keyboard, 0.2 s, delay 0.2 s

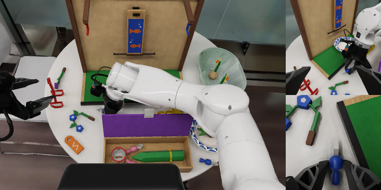R -99 831 448, -38 92 11, 24 -2 97, 19. L -256 592 384, 57 47 67, 76 0 -65, 70. Camera 847, 5 84 54, 100 -6 0

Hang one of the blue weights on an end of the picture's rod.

R> d5 r7 w12 k3 e1 j7 x19 L> x1
